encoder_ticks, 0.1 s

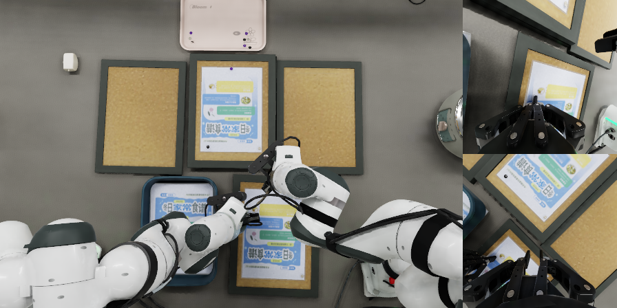R joints 32 1 24 -151 -8 156 21, 249 -147 104, 8 4 -100, 69 -72 3, 26. L joints -76 31 -10 -133 -36 191 -57, 111 -67 26, 8 -42 -90, 17 -89 43, 0. Camera 209 -1 1267, 9 0 -100, 0 -100 0
2409,2065,2324,335,1951,3827,2283,26,1185,2397,1936,533,1634,4223,1399,0

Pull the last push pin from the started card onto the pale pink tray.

2442,1977,2339,260,2040,3803,2245,26,1185,2406,1936,535,1635,4226,1399,0
